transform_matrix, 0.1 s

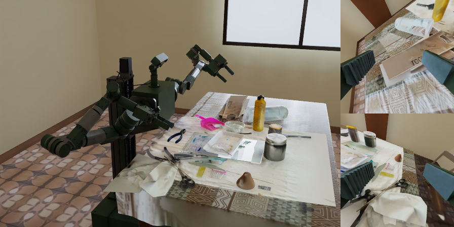R 341 -466 221, 93 2 -38, 14 -95 28, 86. L 418 471 228, 77 -1 -63, -33 -86 -38, 86. Base. Head 0 40. Camera 837 -1803 799, -32 88 -34, 94 34 0
right matrix: 0.353 0.138 0.925 0.341 0.315 -0.949 0.022 -0.466 0.881 0.283 -0.379 0.221; gripper: 0.086
left matrix: 0.543 -0.327 0.773 0.418 -0.503 -0.864 -0.013 0.471 0.673 -0.382 -0.634 0.228; gripper: 0.086
base: 0.000 0.000 0.000
head: 0.000 0.698

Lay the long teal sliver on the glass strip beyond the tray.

right matrix: 0.353 0.139 0.925 0.341 0.315 -0.949 0.022 -0.466 0.881 0.283 -0.379 0.221
left matrix: 0.543 -0.327 0.774 0.417 -0.502 -0.865 -0.013 0.471 0.673 -0.381 -0.634 0.228
base: 0.010 0.004 0.000
